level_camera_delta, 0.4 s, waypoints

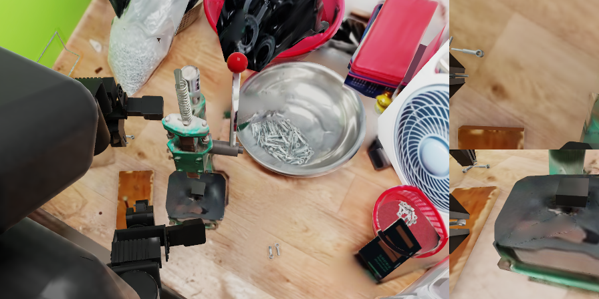R -185 916 291, -15 75 65, 5 66 -75, 11. L -254 907 458, 1 100 0, 3 0 -100, 5. Camera 947, 0 90 43, 100 0 0

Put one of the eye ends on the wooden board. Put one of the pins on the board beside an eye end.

R499485507500500500501 L500500500500500500495
